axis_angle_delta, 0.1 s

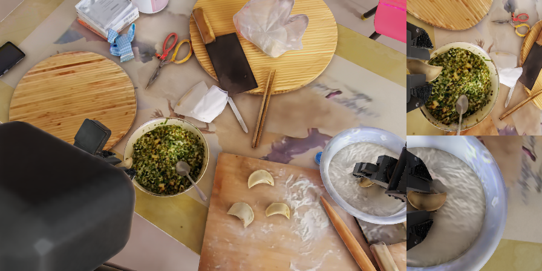R 455 -440 90, 30 3 -95, -13 -99 -8, 27. L 304 113 147, 54 -21 -81, -37 -93 -1, 20. Camera 52 -149 995, 40 11 -91, 28 -96 0

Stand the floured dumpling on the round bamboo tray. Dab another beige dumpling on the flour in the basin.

right position: -0.3 0.0 1.1; rotation: -0.33 0.94 0.03 0.5; gripper: 2.5
left position: 0.9 2.6 0.0; rotation: -0.96 0.14 -0.26 0.4; gripper: 1.8
